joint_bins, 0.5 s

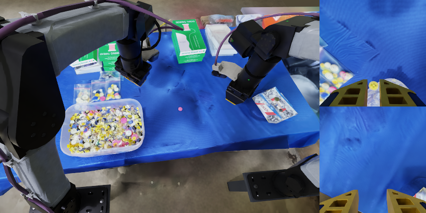R joints 22 96 69 -63 0 -25, 272 -203 86, 0 -1 -100, 72 -69 0, 26. L joints -29 115 94 -66 1 9, 345 115 91, 4 -4 -100, -62 -79 0, 8. Camera 16 84 552, 44 -7 -89, -8 -100 4

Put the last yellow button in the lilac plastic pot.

168 156 158 126 128 164 69 161 102 99 127 131 154 7
